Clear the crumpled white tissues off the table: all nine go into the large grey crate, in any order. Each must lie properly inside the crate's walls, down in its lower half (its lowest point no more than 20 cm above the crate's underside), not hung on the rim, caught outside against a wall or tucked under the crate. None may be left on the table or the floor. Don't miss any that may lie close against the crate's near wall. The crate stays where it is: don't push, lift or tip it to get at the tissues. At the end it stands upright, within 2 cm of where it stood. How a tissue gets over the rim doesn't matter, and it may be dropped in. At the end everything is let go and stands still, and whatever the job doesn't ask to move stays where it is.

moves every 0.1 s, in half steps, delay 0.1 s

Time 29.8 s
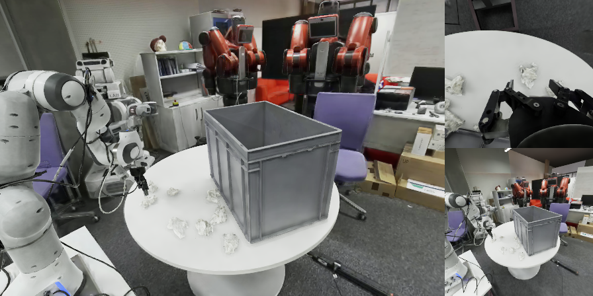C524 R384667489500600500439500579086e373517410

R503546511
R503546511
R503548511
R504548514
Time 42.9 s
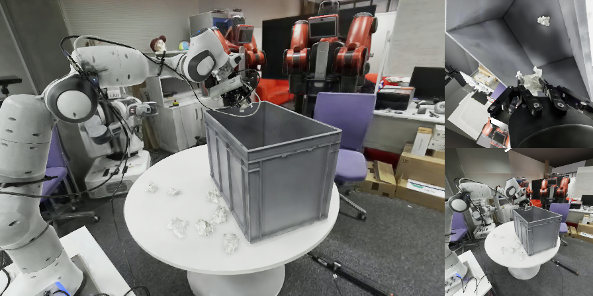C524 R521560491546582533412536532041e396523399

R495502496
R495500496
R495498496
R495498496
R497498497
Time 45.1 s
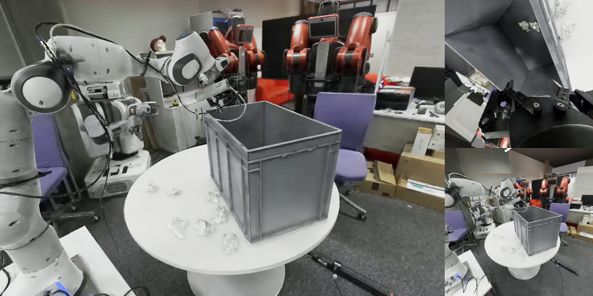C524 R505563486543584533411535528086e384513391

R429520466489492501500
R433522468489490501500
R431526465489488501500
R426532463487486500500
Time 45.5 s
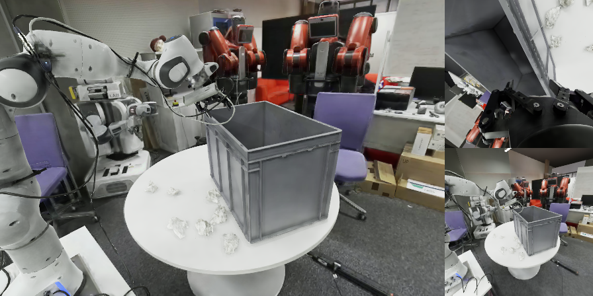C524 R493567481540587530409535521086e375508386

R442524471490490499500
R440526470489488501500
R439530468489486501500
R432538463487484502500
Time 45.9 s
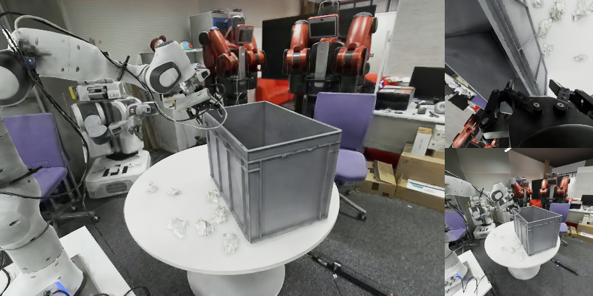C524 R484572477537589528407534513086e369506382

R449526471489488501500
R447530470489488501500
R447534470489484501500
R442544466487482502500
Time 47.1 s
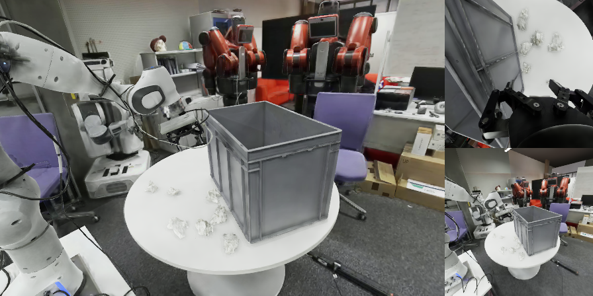C524 R461596463525595517405527485086e359504376

R472538483494484504500
R475542481494484504500
R477546480494482506500
R474558477494480506500
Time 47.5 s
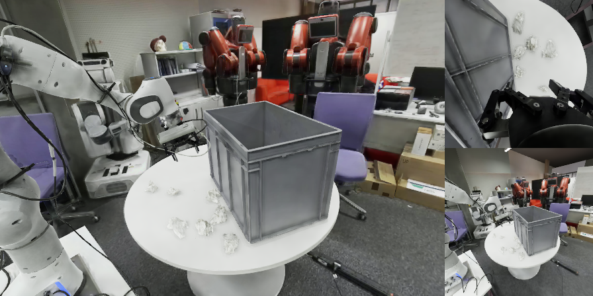C524 R455606459520597513406523475086e358504376

R483542486496486505500
R485548487496486505500
R485556487496484507500
R483568486493480508500
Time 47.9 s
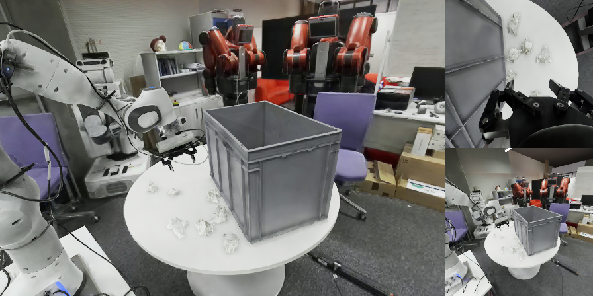C524 R450615454516598510408519466086e359504376

R492554493496486507500
R493560496496486507500
R493568496496484507500
R490578493495482509500
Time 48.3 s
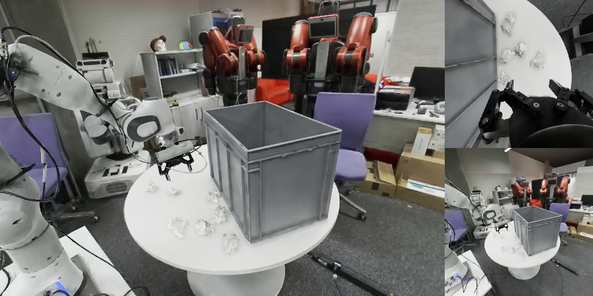C524 R446624450512599507410514458086e360504377

R497562497498486508500
R499566497498488508500
R499570497496486507500
R494580494495484509500
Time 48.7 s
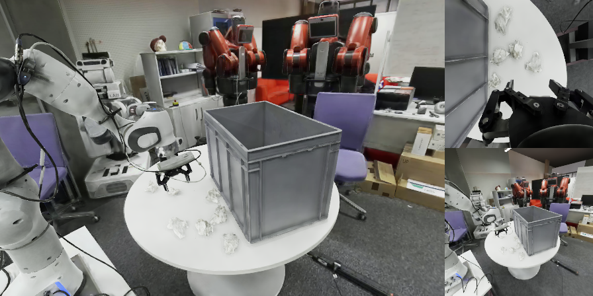C524 R443635446508600505414509451086e364505379

R498564499498488506500
R500570500498490506500
R500574500498490506500
R499580497496488507500
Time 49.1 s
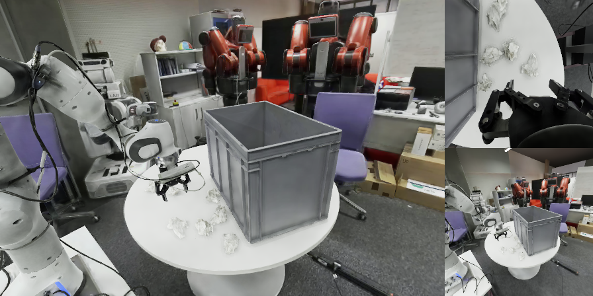C524 R439645443504600503417505445086e368506383

R504568501498490506500
R509564505499492504500
R512556508
R512550508
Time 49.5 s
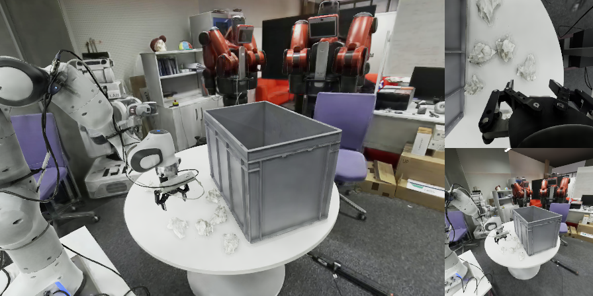C524 R437655442502600501419502441086e374508387

R515546507499496502500
R515540507
R517534507
R518528508
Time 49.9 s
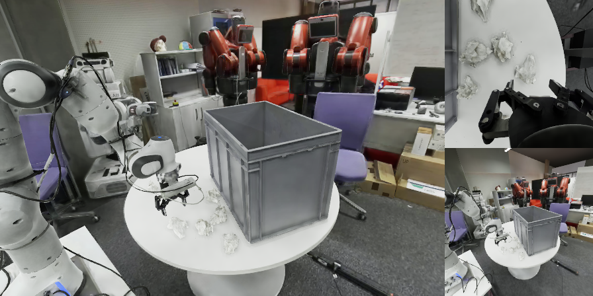C524 R436661441500600501420501440086e378510389

R518526508
R518526508
R518528508498498499500
R518522508
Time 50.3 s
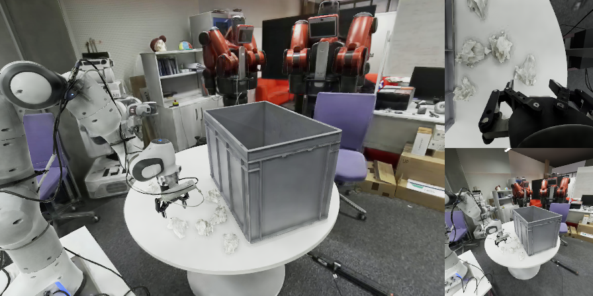C524 R436663441500600501420501440086e380511391

R520518509
R522512511
R522510511
R524508512
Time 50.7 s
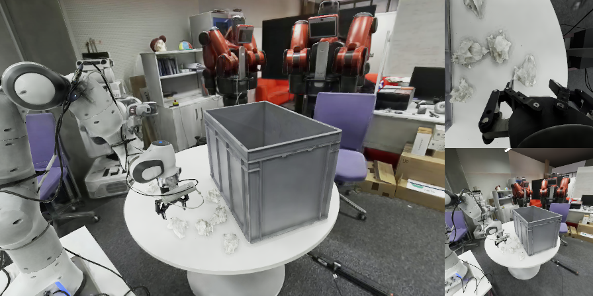C524 R435665440500600501420500440086e381512391

R524508512
R522508511
R518508510
R511506506
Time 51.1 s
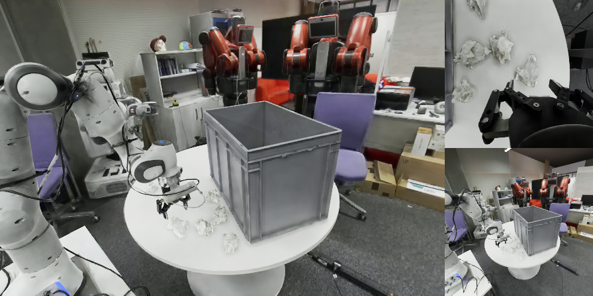C524 R437665441500600501421501439086e381512392

R506504502
hold
R499496497
R497494497
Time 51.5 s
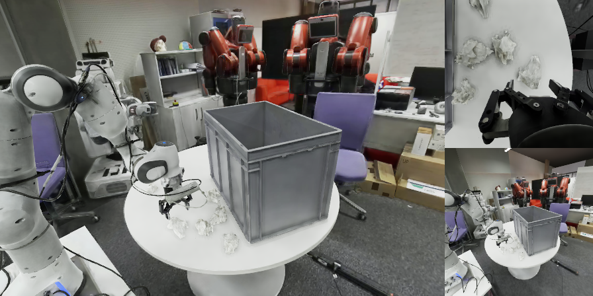C524 R438667442500600500421500439086e383513394

R497494497
R497494497
R497494497
R497494497
R497494497
R497494497
R497494497
R497494497
R497494497
R497494497
R495496496
R495498496
R495500496
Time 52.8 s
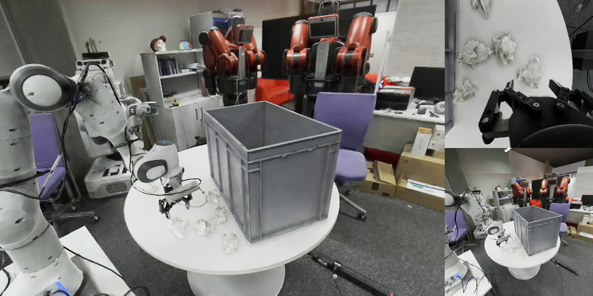C524 R439666442501600500421501439086e383513393

R496500499
hold
hold
hold
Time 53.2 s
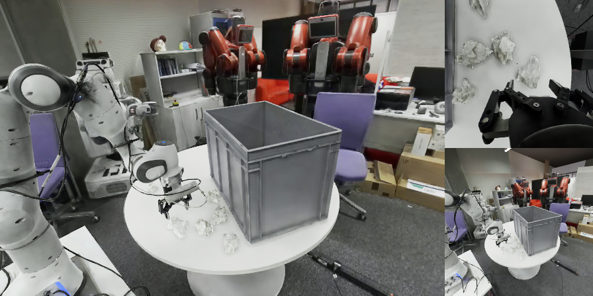C524 R438666442501600500421500439086e382513393

hold
R498508499500504500500
R496516499500506500500
R496524499502510501500
R498526499502510501500
R501532503502510501500
R504538506503510499500
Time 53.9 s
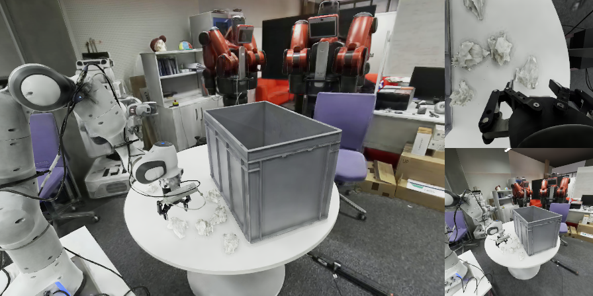C524 R437667440500600499419499441086e382513393

R506544506503512499500
R506546506503510499500
R506550506503508499500
R508550507503506499500
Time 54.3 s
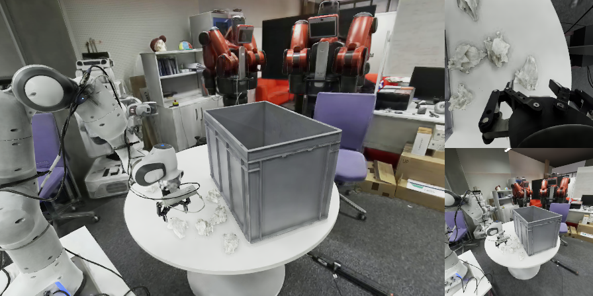C524 R436669440500600499417499444086e384514394

R508550507
R510548507
R510548509
R511548510
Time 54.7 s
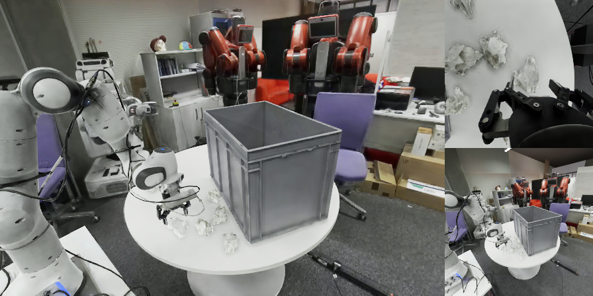C524 R435673440500600500417499445086e386515396

R513550511
R513548511
R515548511
R517546512
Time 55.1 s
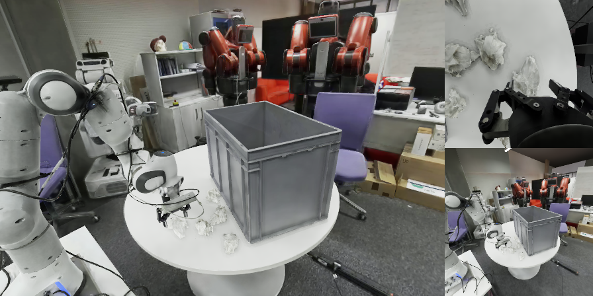C524 R435676439499600500417499445086e388517397

R517546512
R519546512
R517546512
R517540512
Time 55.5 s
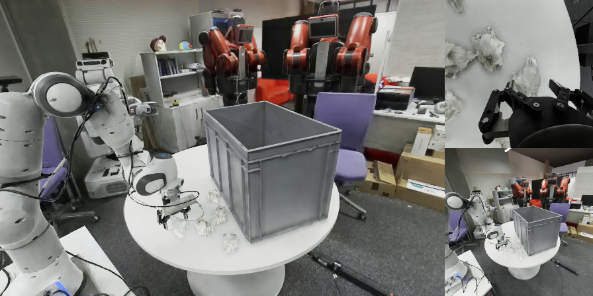C524 R435679440499600500417499445086e390519399

R517534512
R519530512
R520526511
R514526509
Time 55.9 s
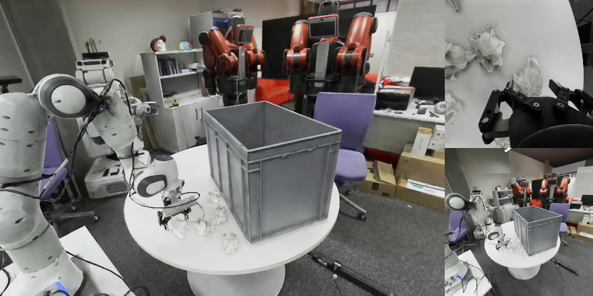C524 R436681440500600500416500445086e391520400

R509520505
R503514503
R499504502
R497496501
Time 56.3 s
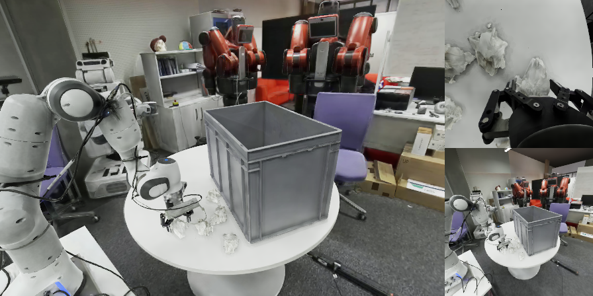C524 R437684441500600500416500446086e394523402

R498492499
R499492497
R499492497
R499492497
R499492497
R499492497
R499492497
R497492497
R497494497
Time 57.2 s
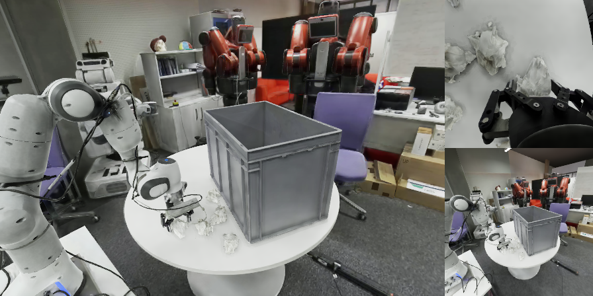C524 R437684441500600501416501446086e394523403

R495496496
R494498494
R494498494
R496498494
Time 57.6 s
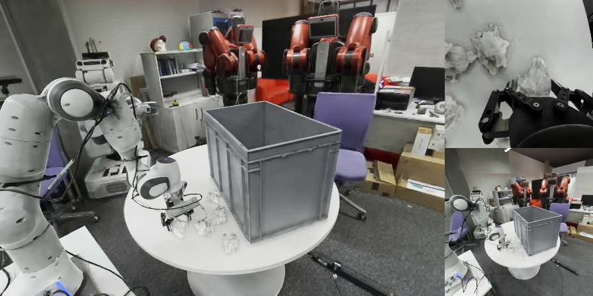C524 R437684441501600501416501446086e393523402

R497498497
hold
hold
hold
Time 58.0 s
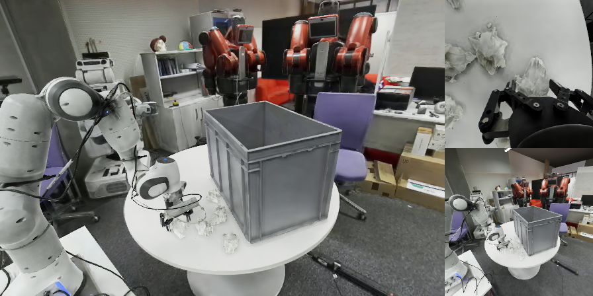C524 R437683441500600501416501446086e393522402

hold
R500502500500500500460
R500500500500500500460
R500500500500500500460
R500500500500500500460
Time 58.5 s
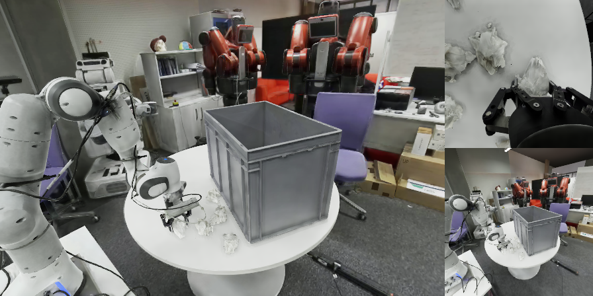C524 R437683441500600501416501446062e393522402

R500502500500500500460
R500502500500500500460
R500502500500500500460
hold
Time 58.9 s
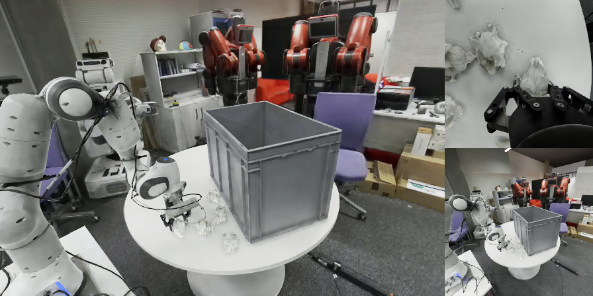C524 R437683441500600501416501446058e393522402

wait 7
R502476501
R504448501
R510406501
R514372502501502498490
R520344504504506495490
R522332505504508493490
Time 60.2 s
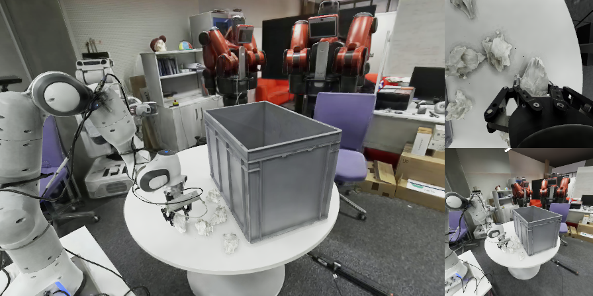C524 R439673441501600500415500447058e387517397

R524330504507510492490
R526334504507512490490
R530340505508514488490
R534344507508516488490
